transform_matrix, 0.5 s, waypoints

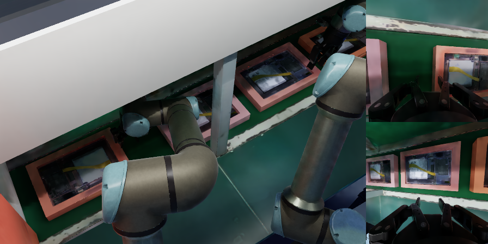R 539 -599 161, 0 31 -95, 2 -95 -31, 57. L 655 139 64, 1 18 -98, -1 98 18, 58. Camera -82 351 1275, 48 -29 -83, -51 -86 0
right matrix: 1.000 0.017 -0.003 0.539 0.017 -0.950 0.312 -0.599 0.002 -0.312 -0.950 0.161; gripper: 0.057
left matrix: -1.000 -0.008 0.005 0.655 -0.007 0.984 0.176 0.139 -0.007 0.176 -0.984 0.064; gripper: 0.058

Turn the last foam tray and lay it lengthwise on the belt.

right matrix: 1.000 0.015 -0.006 0.539 0.016 -0.950 0.310 -0.599 -0.001 -0.310 -0.951 0.161; gripper: 0.058
left matrix: -1.000 0.012 0.003 0.656 0.012 0.950 0.313 0.182 0.000 0.313 -0.950 0.072
